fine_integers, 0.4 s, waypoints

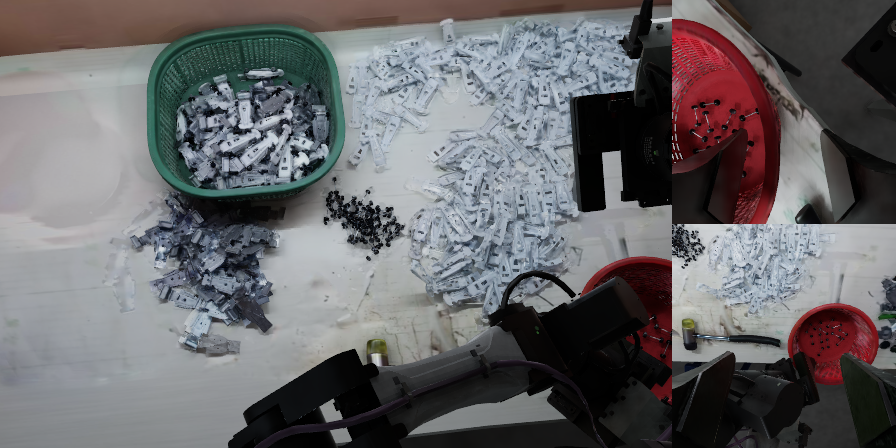R 277 -286 319, 49 0 -87, 2 -100 1, 87. L 114 -330 54, -37 -69 -62, -66 67 -34, 60. Camera -6 26 963, 39 -4 -92, -11 -99 0
27691,-28585,31943,30335,282,7981,8700,11448,-33049,5409,7225,-22616,7942,6026

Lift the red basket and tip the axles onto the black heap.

27688,-28583,31945,30336,281,7981,8700,11832,-33940,5604,7376,-22560,8421,6016
